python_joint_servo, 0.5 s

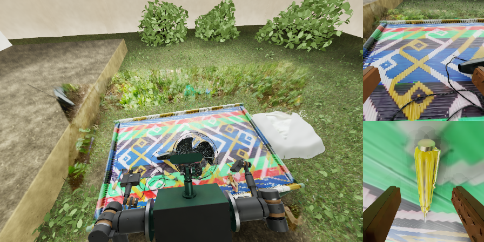R joints 161 -85 96 59 18 -65 -55, 482 -515 27, 38 20 -90, -65 75 -11, 38. L joints -100 -92 105 -133 30 30 -20, 422 441 287, 94 3 -34, 3 -100 0, 72. Camera -115 33 1442, 68 -3 -73, -8 -100 -3
right.servo_j([2.814, -1.480, 1.683, 1.029, 0.316, -1.127, -0.956])
right.gripper.move(0.038)
left.servo_j([-1.744, -1.614, 1.825, -2.326, 0.527, 0.525, -0.355])
left.gripper.move(0.072)

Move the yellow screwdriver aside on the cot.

right.servo_j([2.816, -1.468, 1.648, 1.000, 0.338, -1.093, -0.944])
